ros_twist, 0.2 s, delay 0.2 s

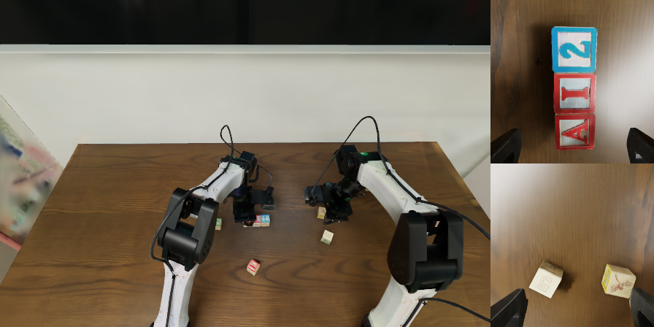R 346 -188 118, 0 25 -97, 100 0 0, 70. L 373 47 54, -7 -23 -97, -100 0 7, 70. Camera -56 71 840, 64 -1 -77, -1 -100 1

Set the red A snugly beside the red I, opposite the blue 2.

right_twist: {linear: {x: 0.000, y: 0.000, z: 0.000}, angular: {x: 0.00, y: 0.00, z: 0.00}}
right_gripper: {position: 0.070}
left_twist: {linear: {x: 0.000, y: 0.002, z: -0.004}, angular: {x: 0.01, y: 0.01, z: 0.00}}
left_gripper: {position: 0.070}
